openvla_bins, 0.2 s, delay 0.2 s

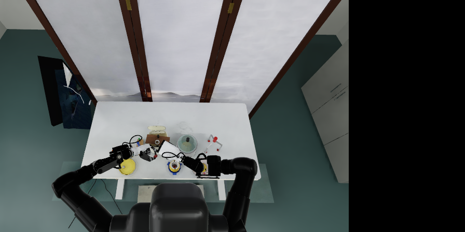R -85 215 1103, -59 44 68, -74 -63 -23, 25, tips -53 128 177, -58 176 195, -58 128 143, -77 133 132, -96 140 122. L -110 240 1120, 82 52 26, 16 -64 76, 15, tips 38 119 197, 41 171 209, 43 126 150, 64 130 145, 85 133 139. Camera 1269, 1 -49 -87

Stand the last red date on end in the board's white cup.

122 133 131 128 128 128 87 128 128 128 128 128 128 128 128 128 128 128 128 128 128 128 128 128 128 128 128 128 0 128 128 128 128 128 128 128 128 128 128 128 128 128 128 128
